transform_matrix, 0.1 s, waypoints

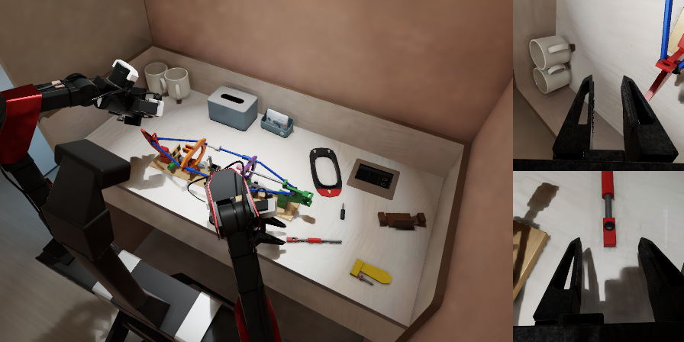R 280 -218 34, 43 -75 -50, -87 -50 0, 44. L 350 264 199, 70 4 -71, -69 -23 -69, 19. Camera -192 -428 854, 57 35 -74, 52 -85 0
right matrix: 0.247 -0.868 0.431 0.280 -0.439 -0.497 -0.749 -0.218 0.864 -0.005 -0.504 0.034; gripper: 0.044
left matrix: 0.190 -0.686 0.703 0.350 -0.973 -0.226 0.043 0.264 0.129 -0.692 -0.710 0.199; gripper: 0.019

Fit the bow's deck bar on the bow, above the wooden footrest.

right matrix: 0.267 -0.866 0.422 0.280 -0.434 -0.499 -0.750 -0.220 0.861 0.017 -0.509 0.033
left matrix: 0.183 -0.681 0.709 0.350 -0.974 -0.226 0.035 0.263 0.136 -0.697 -0.704 0.200
